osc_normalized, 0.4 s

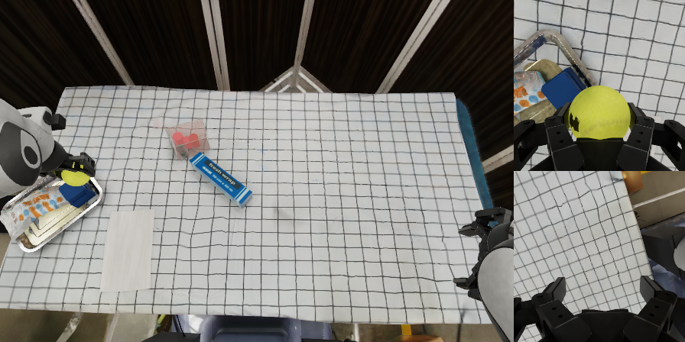R 301 -382 307, 0 0 -100, -95 31 0, 85. L 486 459 152, 2 0 -100, 17 -99 1, 61. Camera 237 -11 849, 37 1 -93, 4 -100 0

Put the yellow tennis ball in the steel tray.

[0.000, 0.000, 0.000, 0.000, 0.000, 0.000, -1.00, 0.094, 0.338, -0.087, -0.005, 0.000, 0.065, 0.51]
